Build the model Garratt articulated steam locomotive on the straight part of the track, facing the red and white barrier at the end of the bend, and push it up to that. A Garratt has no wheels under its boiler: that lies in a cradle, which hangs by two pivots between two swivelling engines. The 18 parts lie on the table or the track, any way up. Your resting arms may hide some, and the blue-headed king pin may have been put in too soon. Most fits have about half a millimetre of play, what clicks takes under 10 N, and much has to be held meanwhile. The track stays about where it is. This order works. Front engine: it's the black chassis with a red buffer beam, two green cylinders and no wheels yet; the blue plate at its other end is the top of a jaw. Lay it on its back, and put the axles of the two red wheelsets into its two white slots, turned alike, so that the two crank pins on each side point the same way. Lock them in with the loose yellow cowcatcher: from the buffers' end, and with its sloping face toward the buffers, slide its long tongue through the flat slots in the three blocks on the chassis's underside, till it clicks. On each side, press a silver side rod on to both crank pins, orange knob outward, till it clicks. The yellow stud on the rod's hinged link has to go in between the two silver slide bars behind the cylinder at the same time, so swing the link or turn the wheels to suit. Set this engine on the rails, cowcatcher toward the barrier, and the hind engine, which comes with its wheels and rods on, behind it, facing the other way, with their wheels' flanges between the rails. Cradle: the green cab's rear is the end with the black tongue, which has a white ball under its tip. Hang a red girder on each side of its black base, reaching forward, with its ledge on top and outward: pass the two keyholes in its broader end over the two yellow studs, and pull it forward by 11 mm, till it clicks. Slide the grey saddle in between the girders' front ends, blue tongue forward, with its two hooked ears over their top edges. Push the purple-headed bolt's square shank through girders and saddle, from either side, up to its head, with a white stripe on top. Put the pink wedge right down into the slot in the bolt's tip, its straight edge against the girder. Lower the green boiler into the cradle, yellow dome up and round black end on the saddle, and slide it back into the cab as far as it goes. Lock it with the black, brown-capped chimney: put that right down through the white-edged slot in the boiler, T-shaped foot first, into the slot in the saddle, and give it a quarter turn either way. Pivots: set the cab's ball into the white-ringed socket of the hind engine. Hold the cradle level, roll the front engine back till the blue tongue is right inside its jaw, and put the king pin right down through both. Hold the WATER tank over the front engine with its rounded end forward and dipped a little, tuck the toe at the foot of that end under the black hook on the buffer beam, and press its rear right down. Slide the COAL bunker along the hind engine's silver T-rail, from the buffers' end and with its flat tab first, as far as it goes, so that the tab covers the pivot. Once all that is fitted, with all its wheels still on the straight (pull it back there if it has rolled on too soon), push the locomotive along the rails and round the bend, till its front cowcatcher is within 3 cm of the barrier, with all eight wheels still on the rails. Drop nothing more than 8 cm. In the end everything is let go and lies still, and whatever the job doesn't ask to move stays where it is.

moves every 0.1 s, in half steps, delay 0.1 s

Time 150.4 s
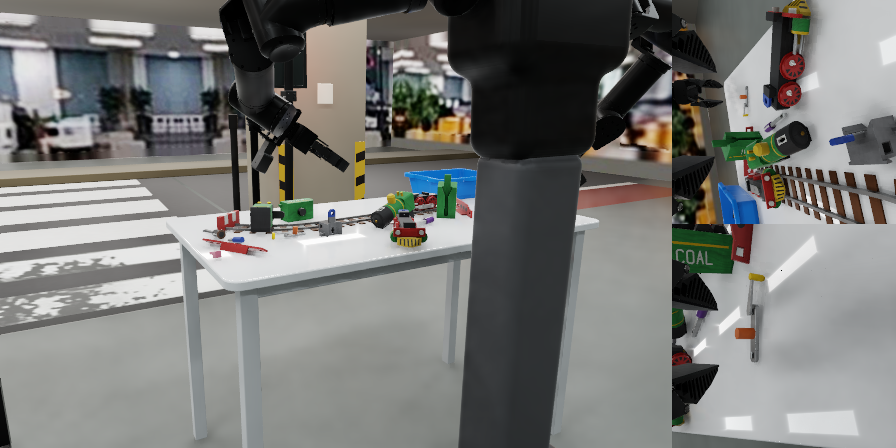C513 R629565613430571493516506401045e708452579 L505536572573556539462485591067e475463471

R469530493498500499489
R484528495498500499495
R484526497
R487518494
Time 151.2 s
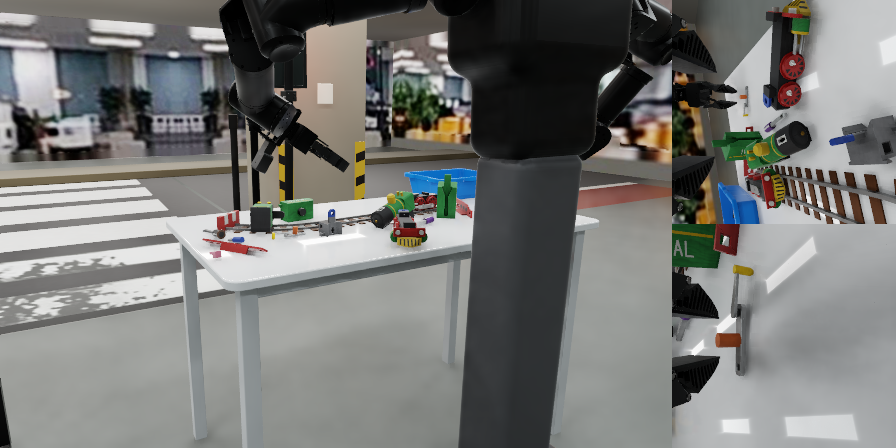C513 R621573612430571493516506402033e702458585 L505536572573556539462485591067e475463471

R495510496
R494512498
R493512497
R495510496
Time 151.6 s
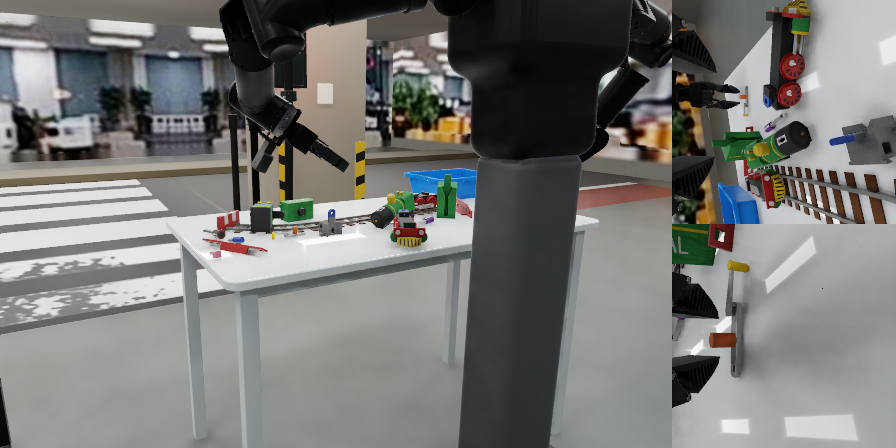C513 R619575612430571493516506402033e701460586 L505536572573556539462485591067e475463471

R498506496
R500504497
R501502498
hold
R501502498
R502502497
R502502497
hold
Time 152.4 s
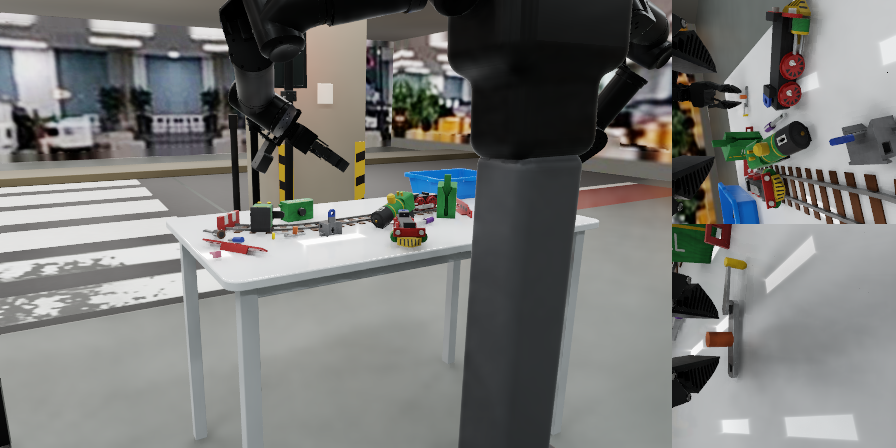C513 R619576612430571493516506401033e700460587 L505536572573556539462485591067e475463471

hold
hold
R500500500500500500468
R500500500500500500468
R500500500500500500477
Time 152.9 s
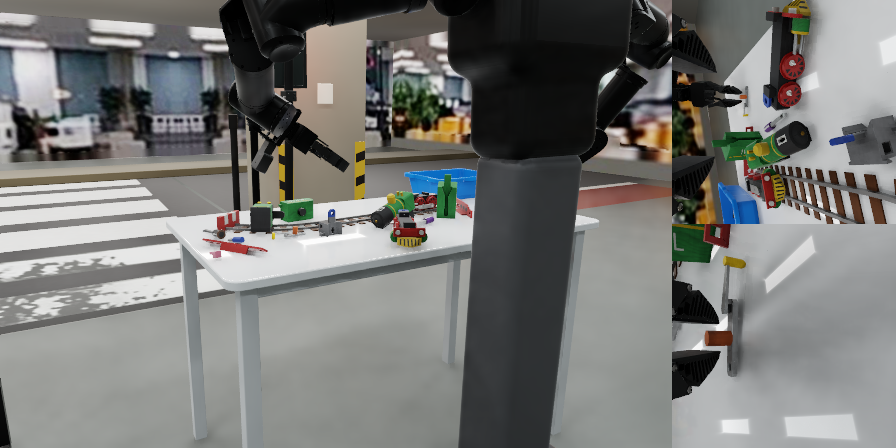C513 R619576612430571493516505401018e700460587 L505536572573556539462485591067e475463471

R500500500500500500489
R500500500500500500489
R500500500500500500489
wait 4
L484516497498484503490
L468534495492468507490
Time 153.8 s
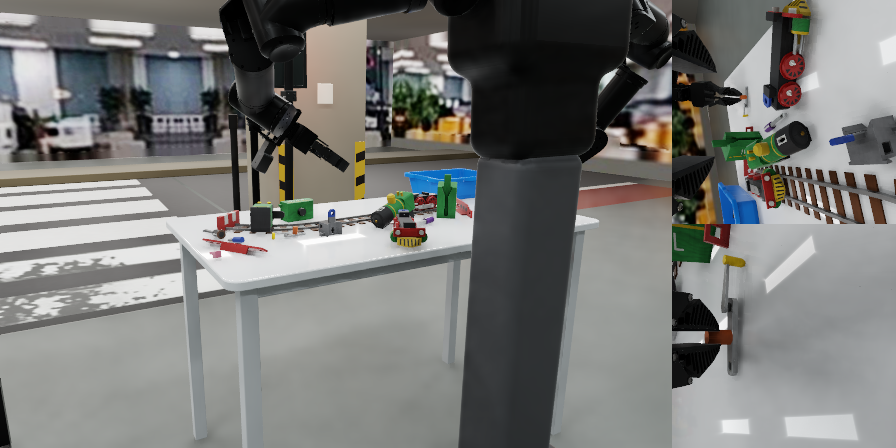C513 R619576612430571493516505401012e700460587 L503536573570557543458484589065e475462470

L464544484488464506483
L470542486489464504487
L470542486491464505492
L471542485491466505500
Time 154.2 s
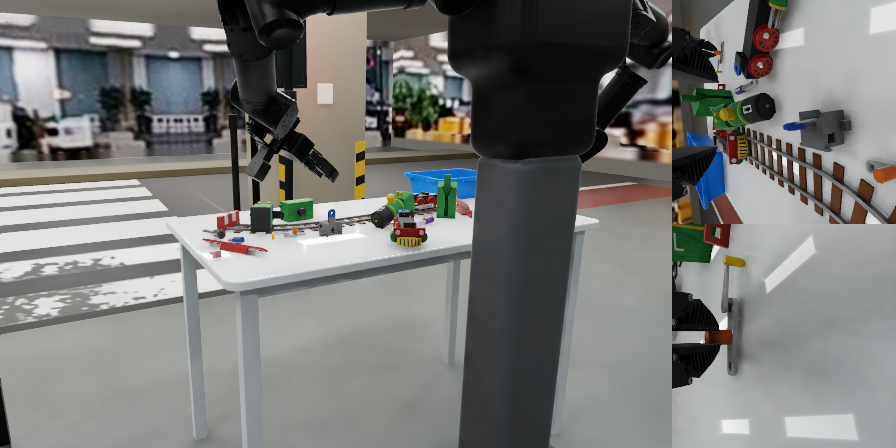C513 R619576612430571493516505401012e700460587 L494545571553563556435488575049e475458464

L471542485492466504500
L470540486493464502500
L470542486494464501500
L470542486496466502500
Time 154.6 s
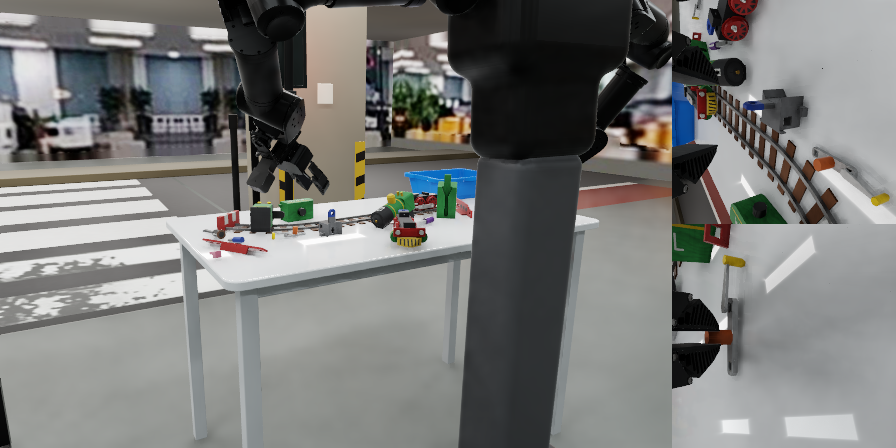C513 R619576612430571493516505401012e700460587 L487551570537567565419488558049e476457461

L471542485497466500500
L471540485498464499500
L486526489498480499500
L490524490498484499500
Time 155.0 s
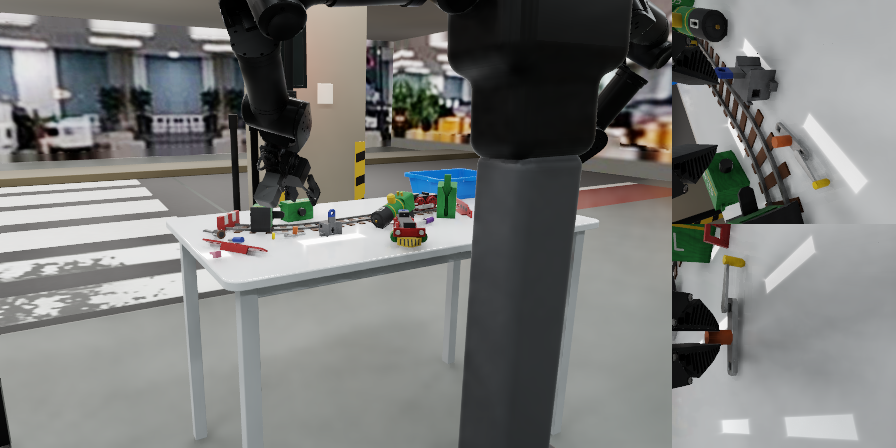C513 R619576612430571493516505401012e700460587 L480558568519567571408488536049e476457460

L481524495500478500500
L486528492500480500500
L494516495500490500500
L495514493498492499500
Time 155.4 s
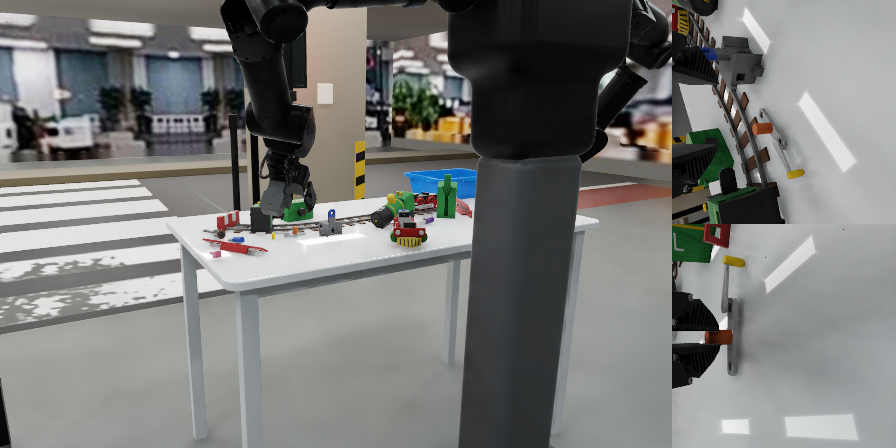C513 R619576612430571493516505401012e700460587 L477562567509567573404487524049e476458459

L491514495500488500500
L492516494500488500500
L494516495498490499500
L493514497498490499500
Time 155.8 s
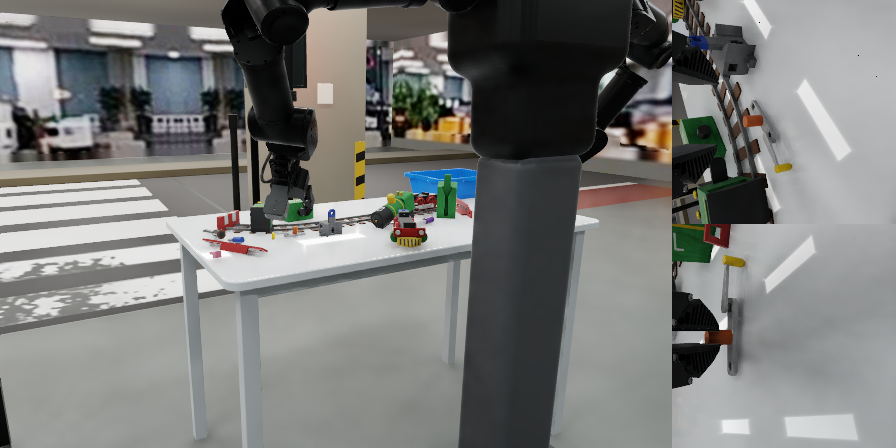C513 R619576612430571493516505401012e700460587 L475564566504567574402487516049e477459460

L493514497500490500500
L495514493500492500500
L501510496
L502504497
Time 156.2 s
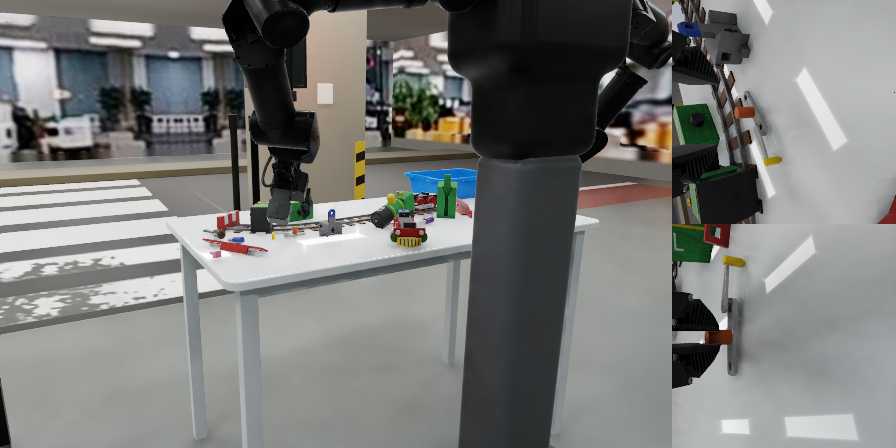C513 R619576612430571493516505401012e700460587 L473566566499567574401487510049e477460460

hold
hold
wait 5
L501518518497498498483
L501534534495496496483
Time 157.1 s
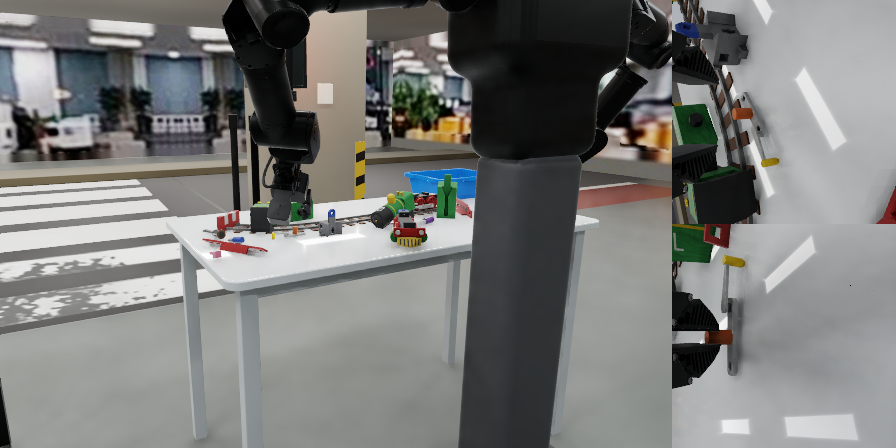C513 R619576612430571493516505401012e700460587 L473567566499568573401488510047e477461461

L498524537497498498486
L492516529498498499494
L492516527
L497512520
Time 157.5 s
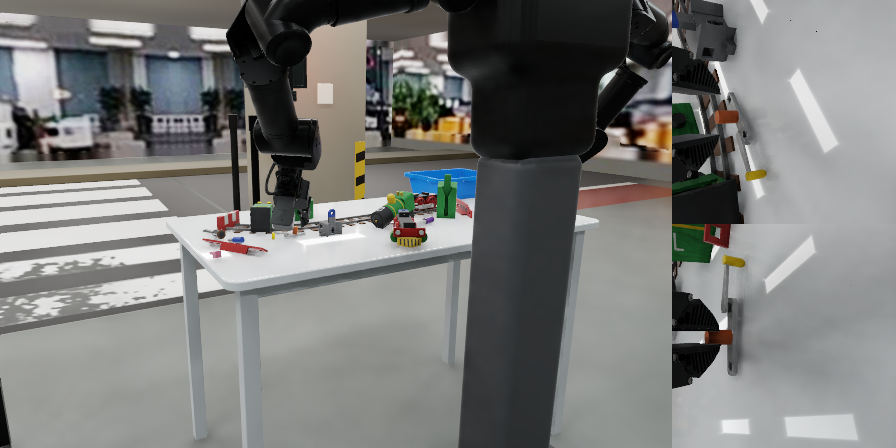C513 R619576612430571493516505401012e700460587 L474574572499570572401491508032e477468466

L495508516
L495508516
L496508517
L494504513
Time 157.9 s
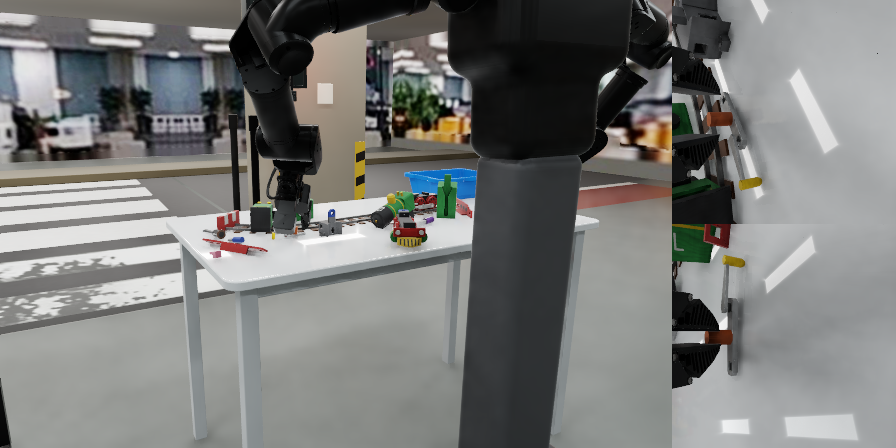C513 R619576612430571493516505401012e700460587 L474576575499570572401491508032e478470468

L493504512
L494504513
L496506515
L496504512
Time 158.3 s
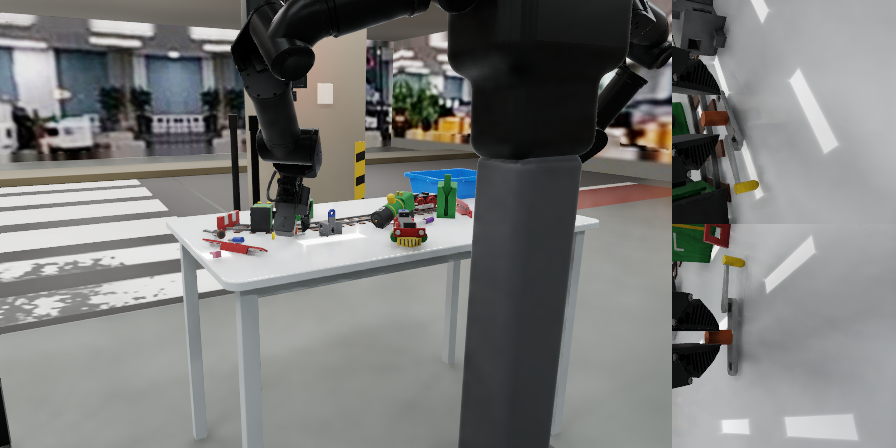C513 R619576612430571493516505401012e700460587 L474578576499570572401491508032e478472470

L495500509
L495496506
L496496505
L496496505
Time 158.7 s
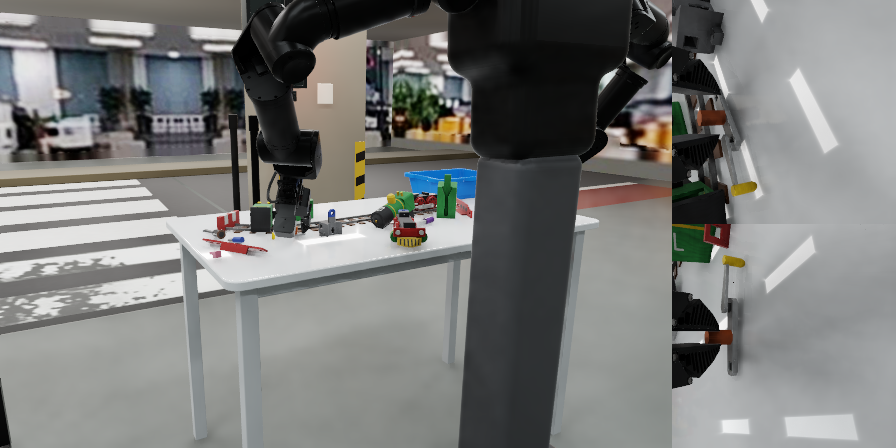C513 R619576612430571493516505401012e700460587 L474578577499570572401490508032e478473471

L496496505
L498498503
hold
hold
L500500500500500500468
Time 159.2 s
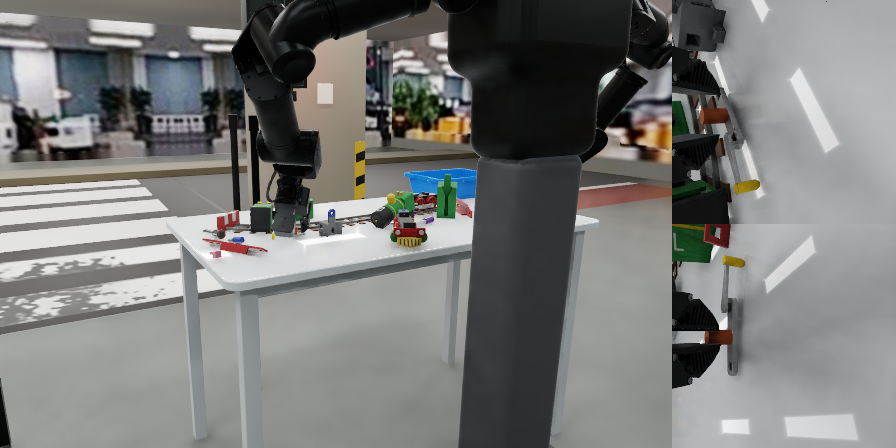C513 R619576612430571493516505401012e700460587 L473578578499569572401490508032e478473471

L500500500500500500468
L500500500500500500476
L500500500500500500489
L500500500500500500489
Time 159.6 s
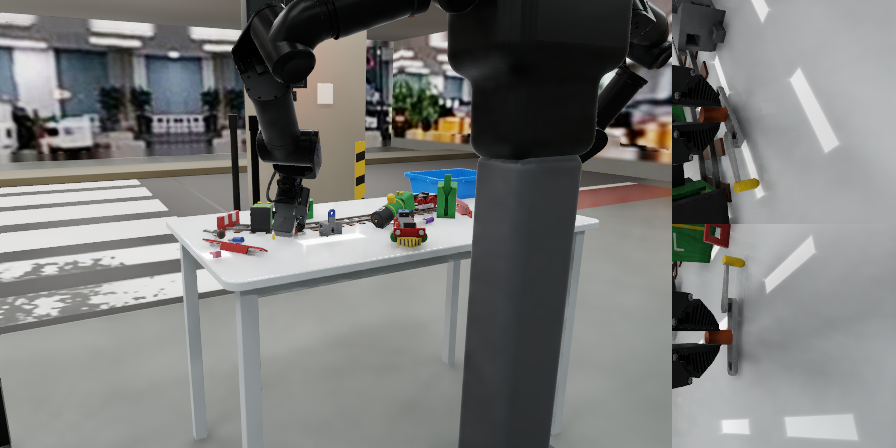C513 R619576612430571493516505401012e700460586 L473578578499569572401490508013e478472471

L500500500500500500489
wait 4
R500480500 L500474500
R500458500 L500450500498498499490
R494454501494506501490 L498442493499496489490
R490462497490512500490 L503448487499494479490
R489468491483518499490 L498454473495490471490
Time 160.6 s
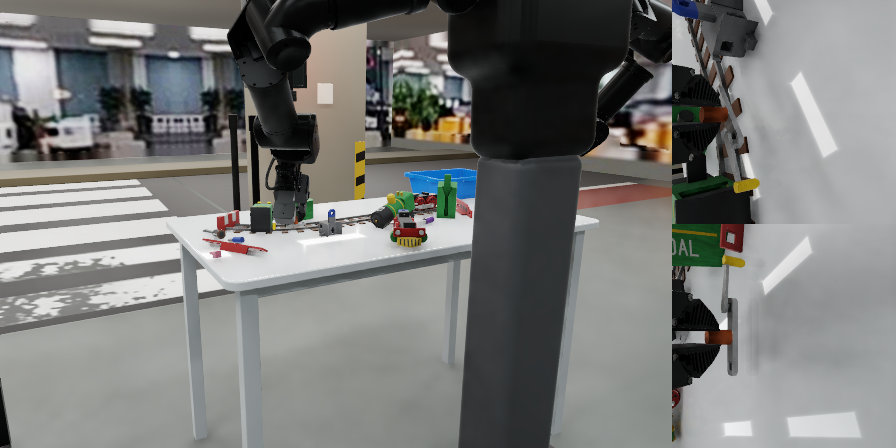C513 R619570611431572493511501401013e704456584 L474569576503571571400499505013e477466467

R487468487479524501490 L502452468494486462490
R484470485472530500490 L498456468494486462490
R487470482466538498490 L499460469496488463490
R485472483468534498490 L497462469496486463490
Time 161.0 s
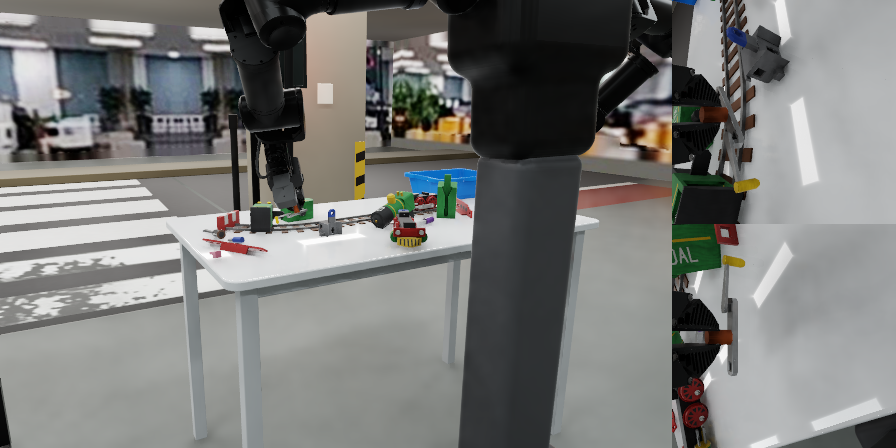C513 R618565608430571494487479403012e707453581 L475560569517571569404528496013e476459462

R486478486473528499490 L495462465493486464490
R486482489476528498490 L493464467492486465490
R486484489476528498490 L493464471491488467490
R483484486474526500490 L497468472491488467490
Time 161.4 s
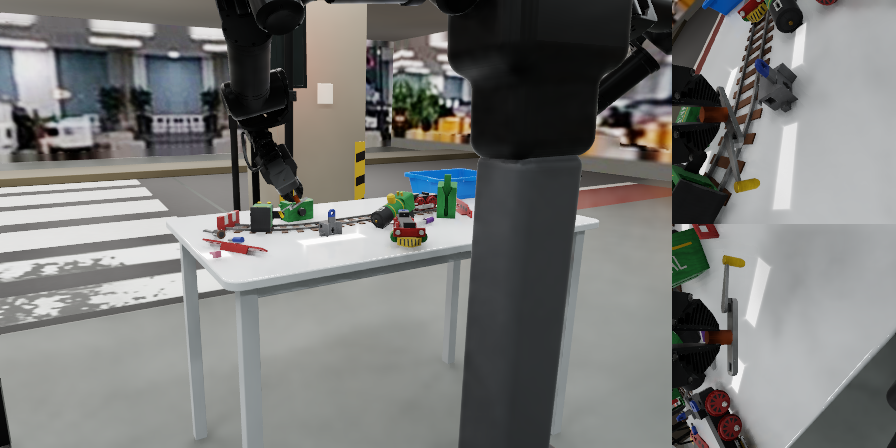C513 R616562605430572495468463413012e708451580 L475553563528569567414549486013e476454459

R484486488476528498490 L498468473489488466490
R484488488476528498490 L514484483486488466490
R481490485474526500490 L524494496487488469490
R479492488476526498490 L551516513485490468490
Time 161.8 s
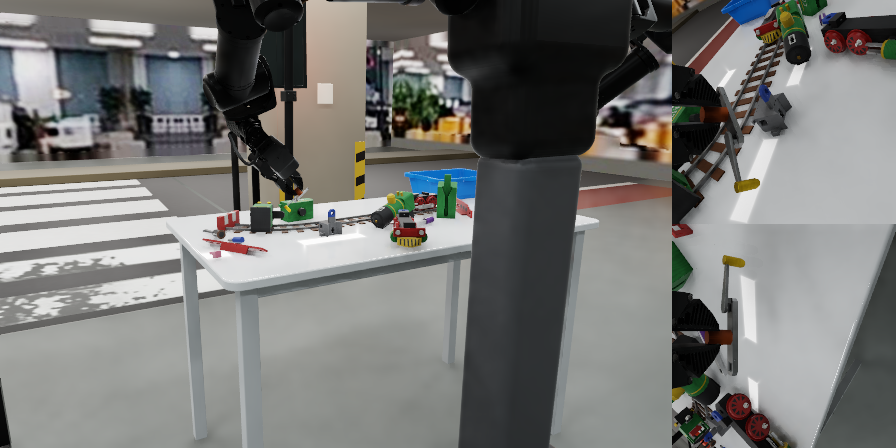C513 R613560601430571495449446433012e708451580 L479548559541565564434569472013e475455461

R477494487476526498490 L564532523484490469490
R476494486474526500490 L577538528482490468490
R477496484474528500490 L575542524481490467490
R477498481474528500490 L578546524479492468490
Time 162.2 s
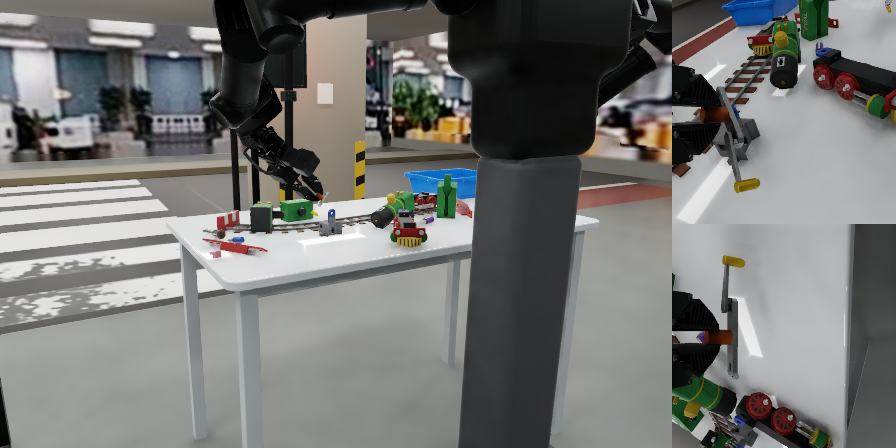C513 R609559599430571497438437454012e708451580 L492554564551562560451578461013e475462468

R476500478474526500490 L577548523477492468490e517566547
R477500481473526499490 L577546523477492468490e522568549
R477500481473526499490 L576544527477490468490
R477500481474528500490 L575544524475492470490
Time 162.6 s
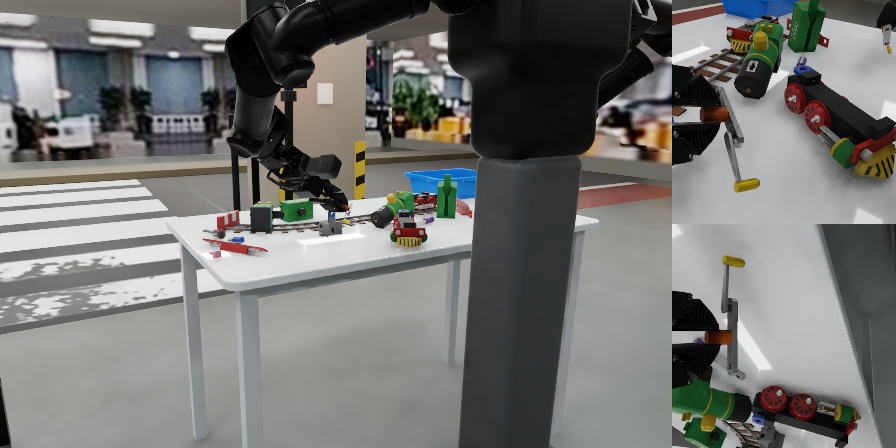C513 R605559596430571497430431481012e707453581 L508562570561558554473579446013e479475478

R476500478474528500490 L577546523475492470490
R487500484484514500490 L541528513485494483490
R495500493 L510512500
L494504495
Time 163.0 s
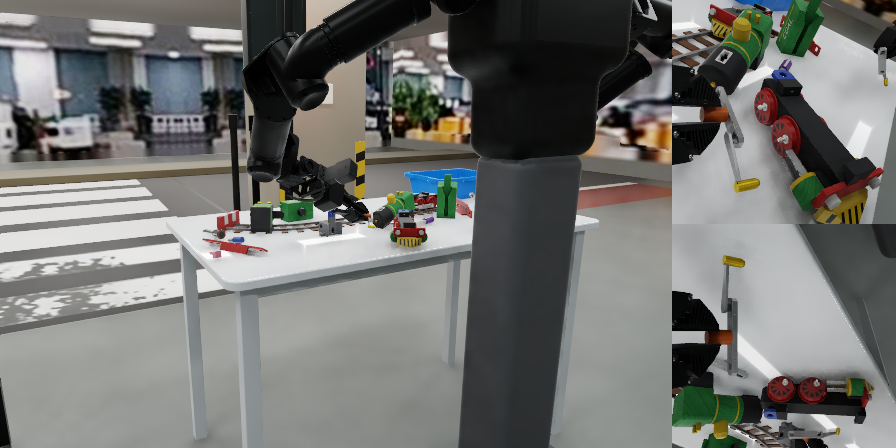C513 R601559593430571498429430501012e706454582 L521568574568554550488575435013e483484487

L497504498
L497502498
L501502498
hold
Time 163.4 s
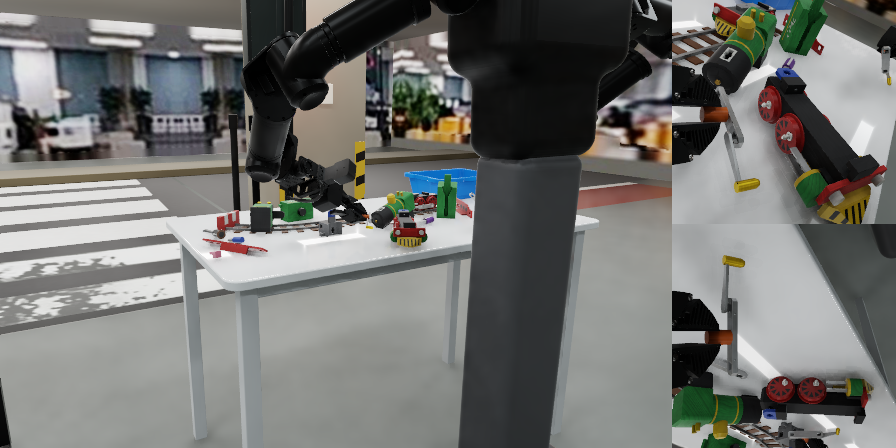C513 R601559593430571497429430501012e706454582 L520569574568554550488575435013e484485489

hold
R491500493488512498490 L522512508493498492490
R481500485477524500490 L544522515487496482490
R476500478474528500490 L541522513490498484490
R479500478473528499490 L518516507493498492490
R478500477470528499490 L502506504
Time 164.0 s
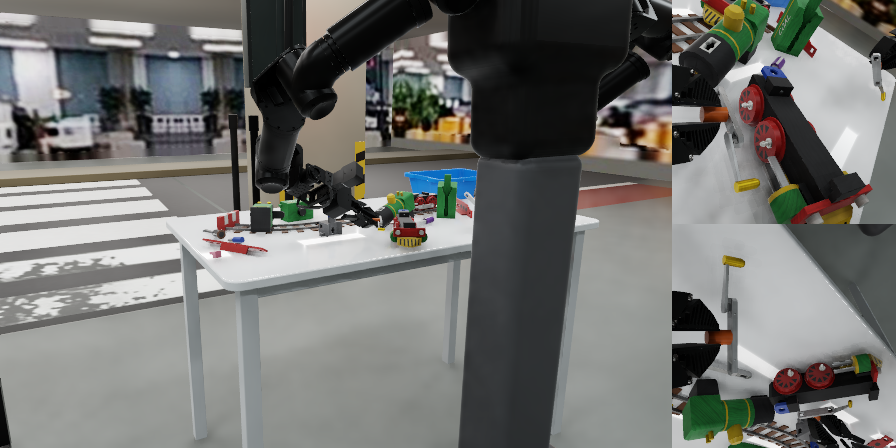C513 R598559591429571499431432525012e705455583 L527572576572550547496571430013e487488493

R476500478470530499490
R472500478470530499490
R470502476472530500490
R471504479473530502490
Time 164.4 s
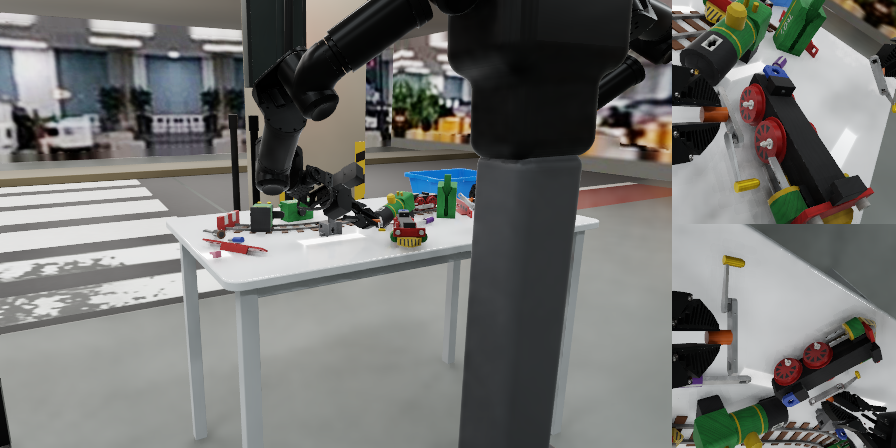C513 R592560586430571499442443558012e702458585 L527573576572550547497571429013e488489494

R472506480472528500490
R471508482474526500490
R471510485479524501490
R470516483479522501490
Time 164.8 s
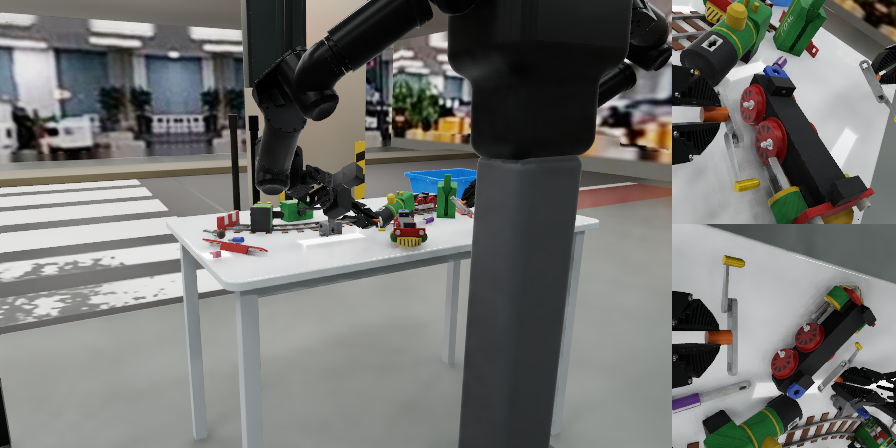C513 R588562583430571500454455576012e699462587 L527572576572550547497571429013e488489494

R468520485479522501490
R467524487476526501490
R466528485474528500490
R464530487474526500490
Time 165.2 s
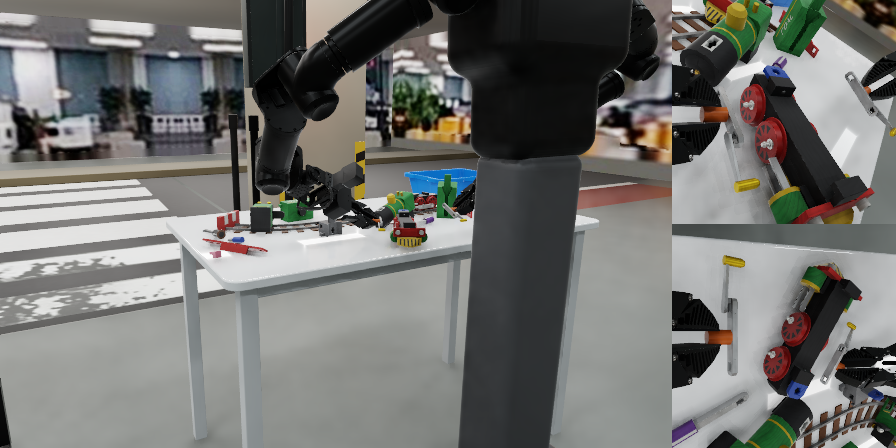C513 R581566580429570500470470591012e693468590 L527572576572550547497571429013e488489494

R463528488474526500490
R463528488474528500490e461532510
R463528486474528500490e462534506
R472526487479522501490
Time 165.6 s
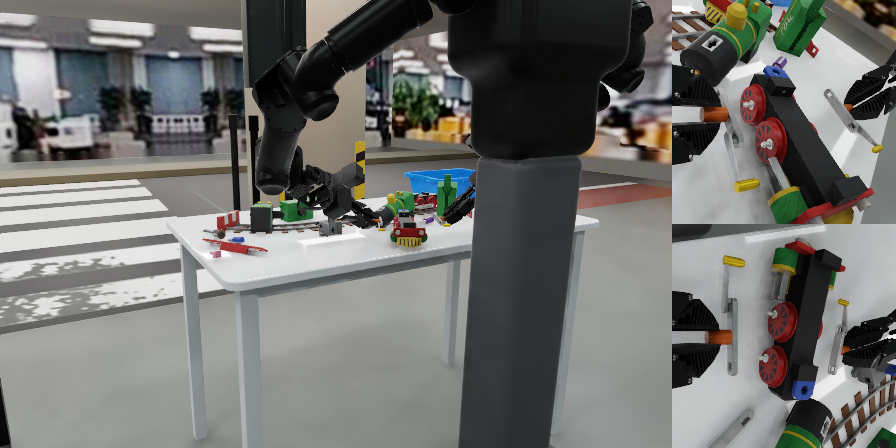C513 R573572576429571501490489599012e686476591 L527572576572550547497571429013e488489494

R475520493483520502490
R485514496490512500490
R490508497494506501490
R496502502
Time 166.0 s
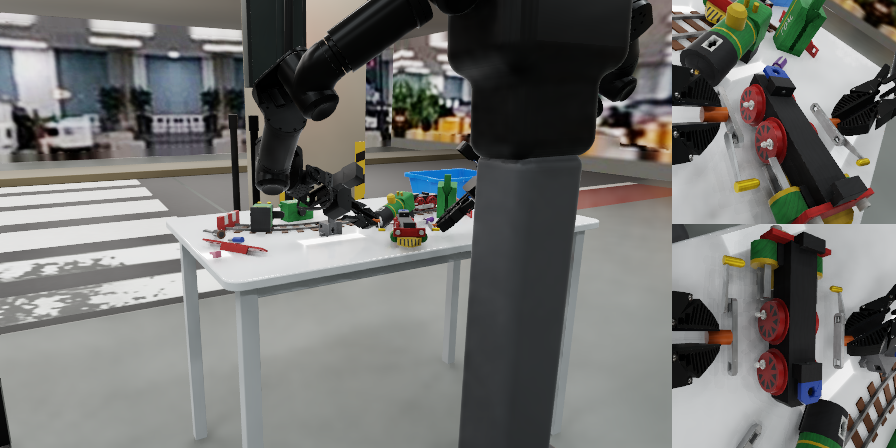C513 R569576574429570502502500600012e682481591 L527572576572550547497571429013e488489494

hold
hold
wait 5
R492506501 L507504498
R486510502500500497490 L514508498498500499490
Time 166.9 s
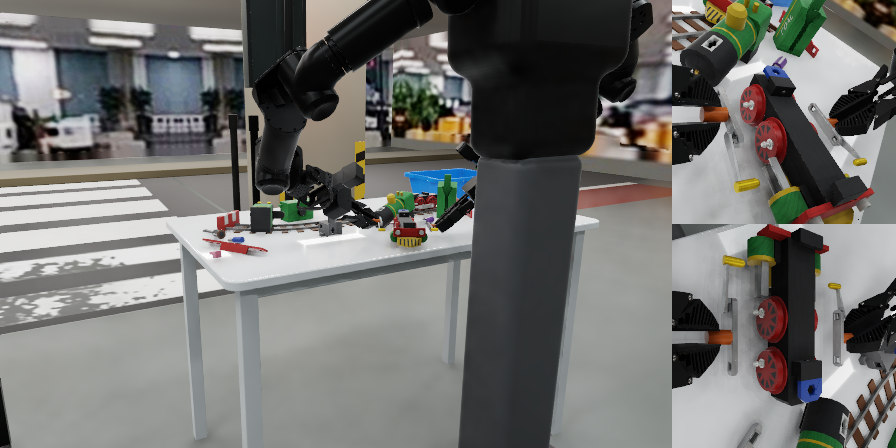C513 R568576575429570502503500600012e681481591 L527572577572550548497571429013e488489494

R483510502 L517510495
R489504504 L511508496
R491504505 L508508496498500499490
R489508504501500498490 L511510496
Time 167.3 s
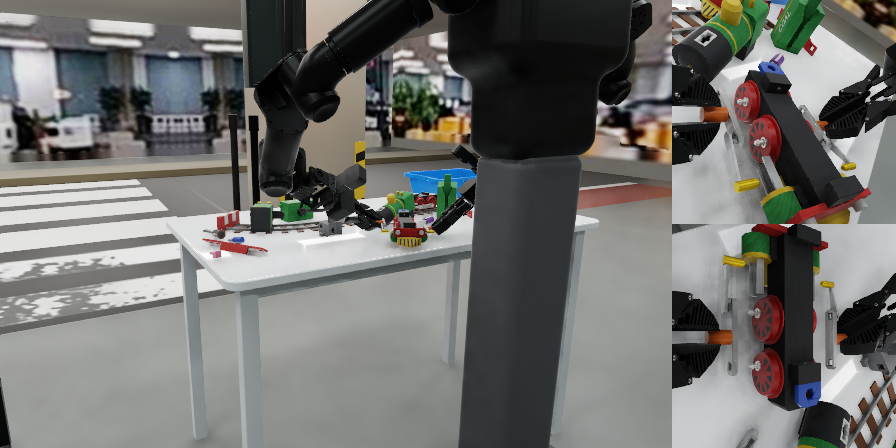C513 R566577574430571501503501600012e679483591 L529574576573550547498570429013e489490494

R486508504 L514510496497502498490
R486506504501500498490 L512510494
R492504504 L507506498
R495500503
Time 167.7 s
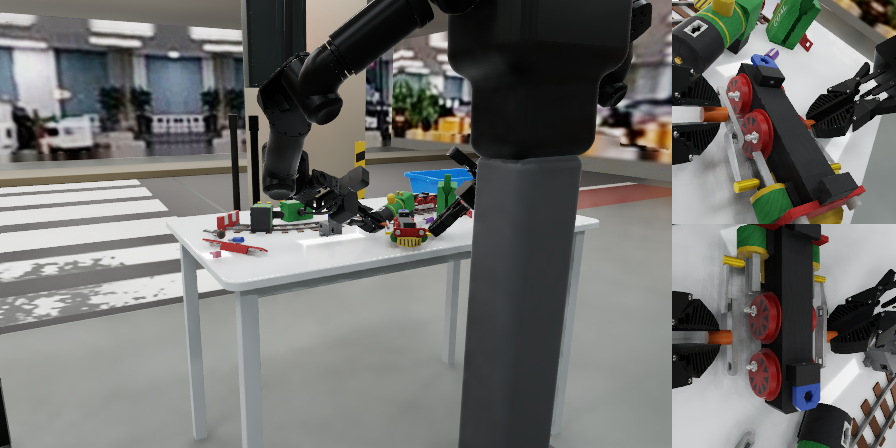C513 R564579575431572502503501600012e677484591 L532575576574550546498569428013e490491495

R499500504
hold
hold
hold
hold
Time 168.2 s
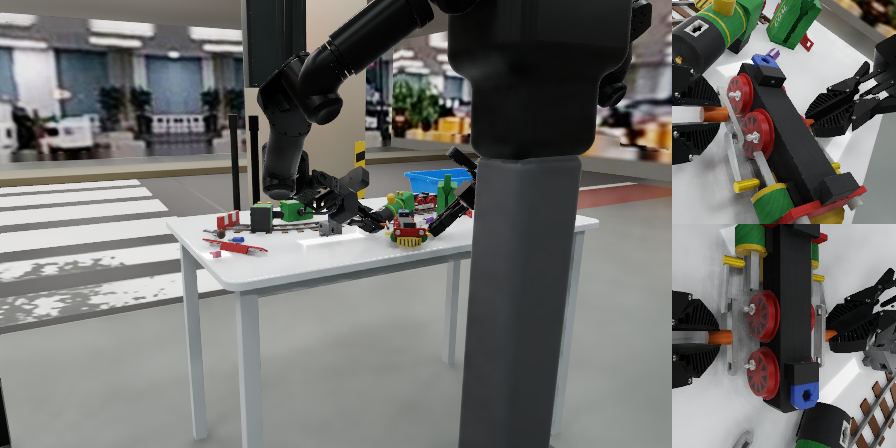C513 R564579575431572502503500600013e676484592 L532575576574550546498569428013e490491495

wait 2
R498500499 L502500501501500498490
R496500499501500498490 L504500501501500496490
R496498499 L504500501
R494496501 L502500501
R496498499 L500498503
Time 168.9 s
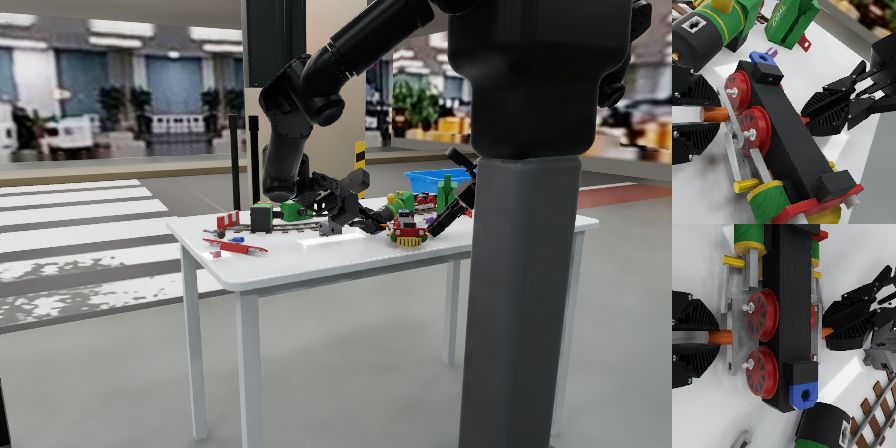C513 R563579575431573503503499600013e675484592 L533576575575548546499569428013e491491496

R494498498 L503498502
R496500499 L504498501
R497500500
R497500500 L500500500
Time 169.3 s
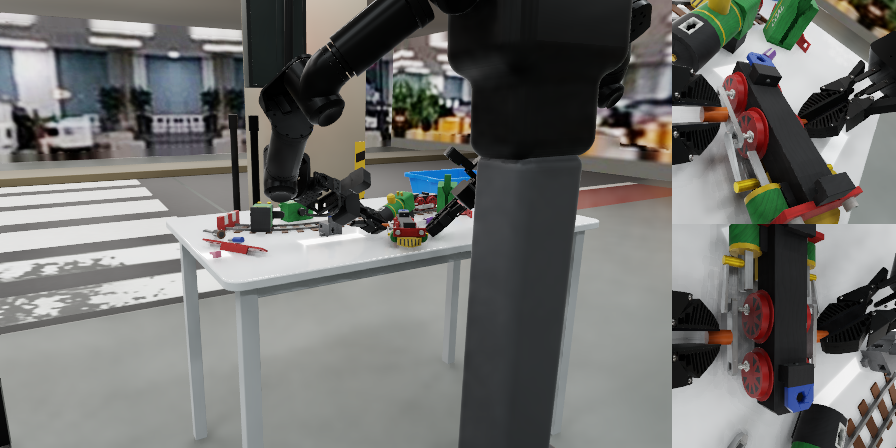C513 R562579575431572502503500600013e675485592 L533576576575548546499569428013e491491496

L502500501
R497500500 L502500501
R496500502 L504498501503500500490
R496500502 L504498501
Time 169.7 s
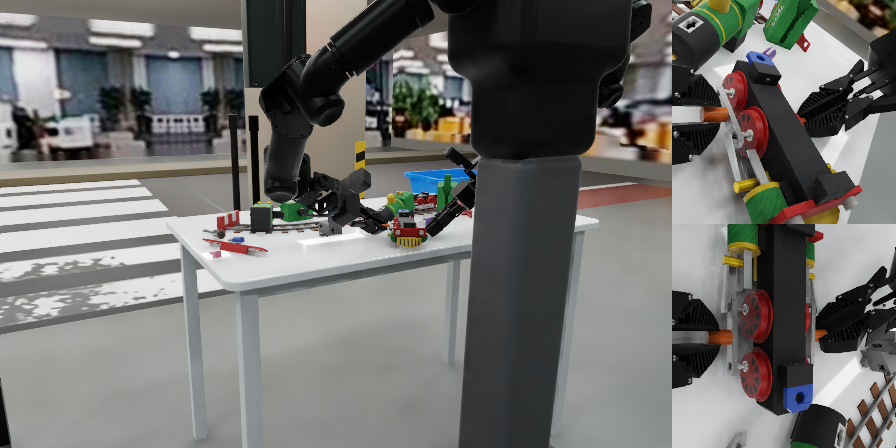C513 R562579575431572502503500600013e674485592 L534576576575548546499570428013e491492496

R496500502 L504500501
R496500499 L503500500
R496498499 L504500498
hold
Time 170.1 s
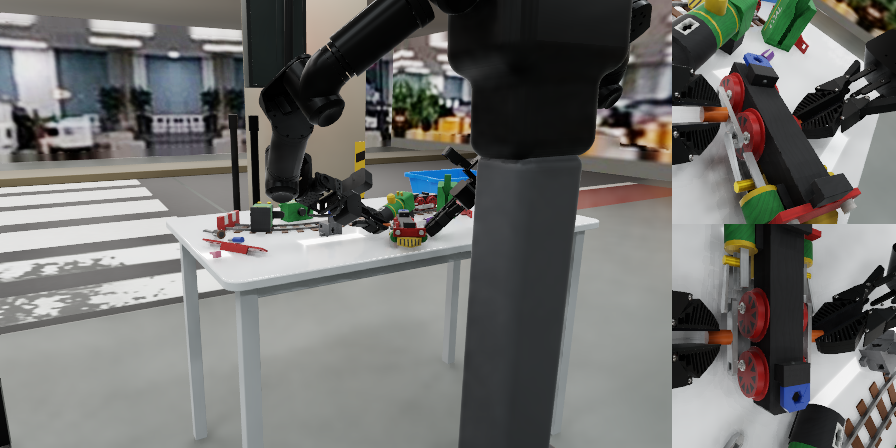C513 R561579575431572502503500600013e674485592 L534575576575548546499570429013e491492495

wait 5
R497500500 L503502500
R496500499 L504502501
R496500499 L506500499
R494500501 L506500499
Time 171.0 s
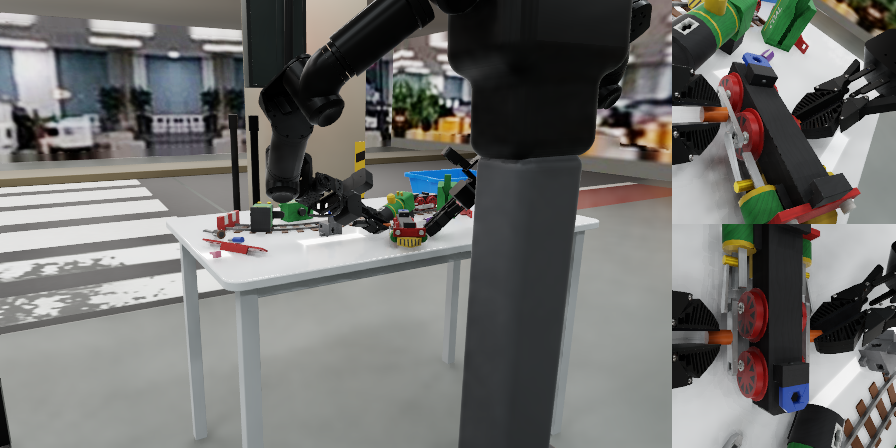C513 R561579575431572502503500600013e674485592 L535575576575548547499570429013e490492495

hold
hold
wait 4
R497500500 L503500500
R496500502 L504500501
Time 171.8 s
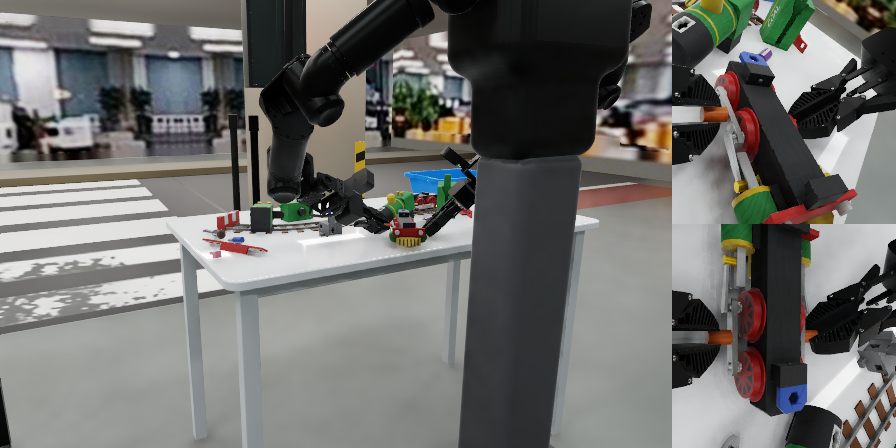C513 R560579575431572502503500600013e673485592 L535575576575548546499570429013e490492494

R494500501 L506500499
L506500499
L507500498
L507500498
